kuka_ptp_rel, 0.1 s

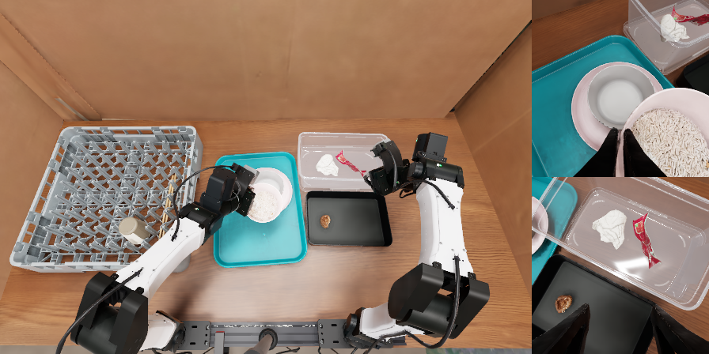R joints -19 98 88 -57 -22 -39, 402 -323 203, 47 23 -85, 42 -91 -2, 48. L joints -25 91 57 -10 8 4, 385 37 151, 58 -45 -68, -56 -83 6, 8. Camera 54 -15 905, 45 0 -90, -1 -100 -1

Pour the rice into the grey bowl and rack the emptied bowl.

L: PTP_REL {A1 1.96, A2 3.70, A3 5.48, A4 -2.27, A5 1.87, A6 5.26}
L: GRIP(0.0)
